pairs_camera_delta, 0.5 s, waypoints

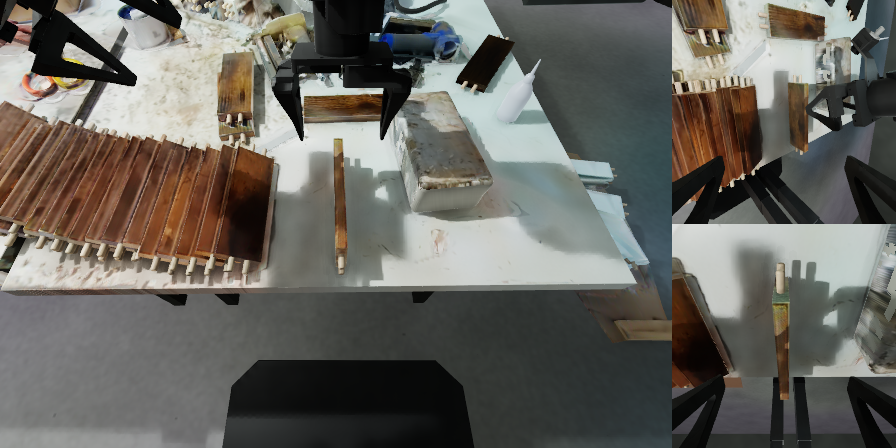R 7 -119 376, 1 72 69, 100 0 -1, 98. L -187 -172 290, 62 26 74, 79 -28 -55, 95. Base. Camera 382, 0 -50 -87

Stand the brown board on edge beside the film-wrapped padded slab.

R: position x=+0 y=-7 z=-11 rotation rx=+0.3 ry=-0.1 rz=-0.1 grip=+2 | L: rotation rx=+0.0 ry=+0.0 rz=+0.1 grip=+2 | base forward=+0 left=+0 turn_left=+0.0
